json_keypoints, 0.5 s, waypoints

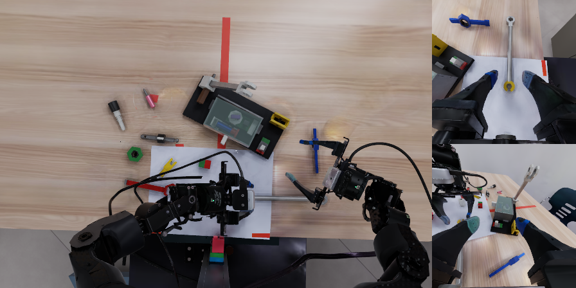R 274 -152 129, 37 91 -19, 92 -34 18, 69. L 181 -64 43, 3 -77 -64, -100 -4 -1, 47. Camera 222 20 1209, 7 0 -100, 4 -100 0
{"right": {"points": [229.5, -261.3, 152.2, 232.4, -137.1, 121.1, 314.9, -167.0, 137.5]}, "left": {"points": [177.2, 28.5, 119.7, 147.9, -64.8, 42.6, 214.8, -62.2, 43.0]}}

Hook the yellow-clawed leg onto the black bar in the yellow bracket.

{"right": {"points": [230.2, -261.6, 152.8, 232.8, -137.2, 121.5, 316.2, -167.6, 138.3]}, "left": {"points": [177.0, 23.6, 113.1, 159.5, -69.0, 35.8, 201.1, -67.6, 36.0]}}
